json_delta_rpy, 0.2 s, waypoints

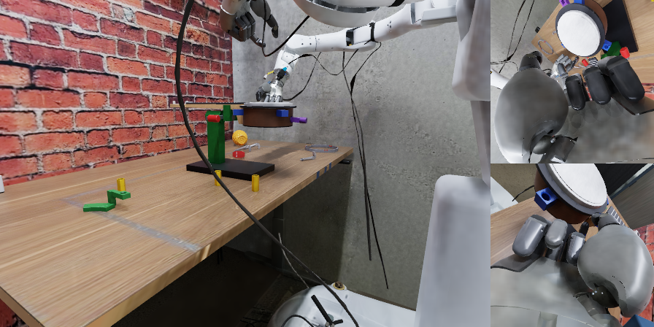R 527 -58 236, -38 92 -8, -4 7 100, 11, tips -60 -152 226, -57 -168 223, -30 -140 134, -6 -137 139, 10 -146 127. L 404 104 405, -42 -59 -69, 90 -19 -39, 32, tips -61 149 218, -59 192 219, -28 153 120, -7 157 116, 12 161 110. Camera 28 820 242, 52 -83 -22, -85 -53 0

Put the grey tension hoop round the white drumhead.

{"right": {"position": {"x": 8.1, "y": -11.9, "z": 19.9}, "rotation": {"roll": -0.1, "pitch": -0.6, "yaw": -0.3}, "grip": 0.15, "thumb": {"thumb_x": 0.1, "thumb_y": -0.1, "thumb_z": -0.1}, "index": {"index_x": 0.1, "index_y": 0.3, "index_z": -0.1}, "middle": {"middle_x": 0.0, "middle_y": -0.1, "middle_z": -0.2}}, "left": {"position": {"x": 0.1, "y": -0.1, "z": -0.1}, "rotation": {"roll": 0.0, "pitch": -0.1, "yaw": -0.1}, "grip": 0.37, "thumb": {"thumb_x": 0.1, "thumb_y": 0.3, "thumb_z": -0.1}, "index": {"index_x": 0.3, "index_y": -0.7, "index_z": -0.1}, "middle": {"middle_x": 0.0, "middle_y": 0.1, "middle_z": -0.1}, "ring": {"ring_x": 0.0, "ring_y": -0.1, "ring_z": 0.1}}}
